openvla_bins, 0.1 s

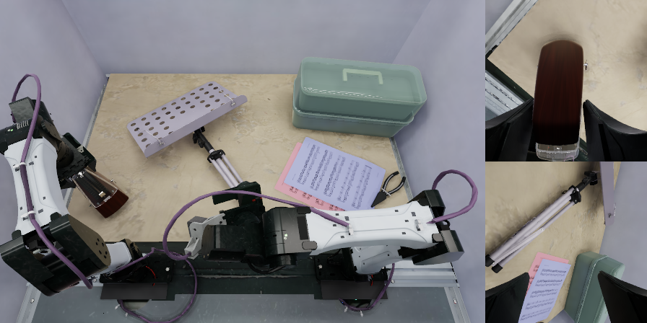R 7 98 648, -34 -24 91, -13 -94 -30, 88. L -435 36 742, -28 24 93, 66 -65 37, 55. Camera 854, 1 -48 -88

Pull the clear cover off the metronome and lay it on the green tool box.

124 130 129 128 131 120 255 138 128 128 127 131 134 40
